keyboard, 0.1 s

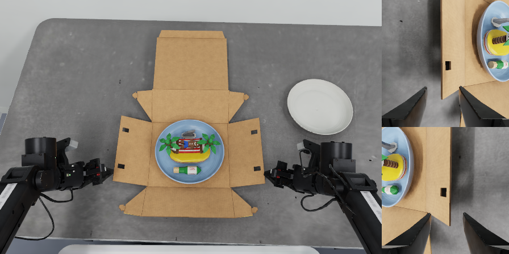R 213 776 246, -55 76 34, 81 59 0, 35. L -221 777 252, 56 76 32, 81 -59 -2, 35. Camera 848, 0 89 45, 100 0 0

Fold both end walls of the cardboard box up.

R> a5 f7 w2 L> d4 f6 w3
